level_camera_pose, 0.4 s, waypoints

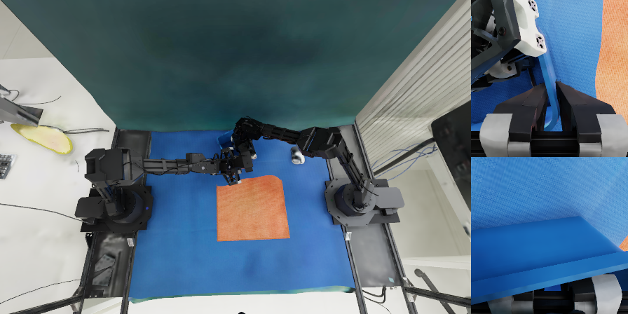R 24 929 395, 6 96 -28, 47 -27 -84, 5. L 2 882 336, 45 83 33, 23 26 -94, 6. Camera 944, -2 92 40, 100 2 0
R506732349506596472547473416005 L500720334545583533523526406006

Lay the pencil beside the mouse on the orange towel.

R500709360491599486549492413000 L500720334545583533523526406000
